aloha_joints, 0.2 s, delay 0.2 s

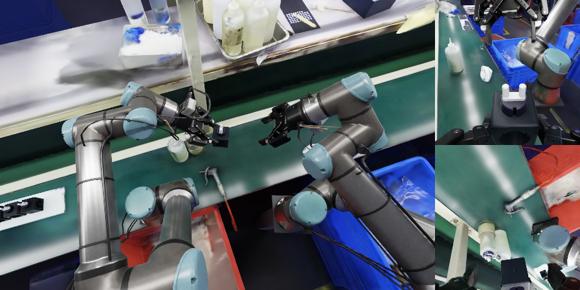R joints -53 -47 -127 -69 123 -31, 226 -123 370, -3 66 -75, -97 17 19, 88. L joints -73 -54 -123 -121 44 -59, 231 33 335, -10 -79 -61, -99 6 8, 58. Camera -100 2 1018, 39 3 -92, 3 -100 -2
[-1.277, -0.939, -2.140, -2.120, 0.760, -1.038, 0.67, -0.930, -0.827, -2.217, -1.212, 2.143, -0.548, 1.00]

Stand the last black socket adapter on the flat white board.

[-0.595, -0.848, -2.058, -2.463, 1.060, -0.890, 0.20, -1.124, -0.860, -2.120, -1.401, 2.220, -0.765, 1.00]
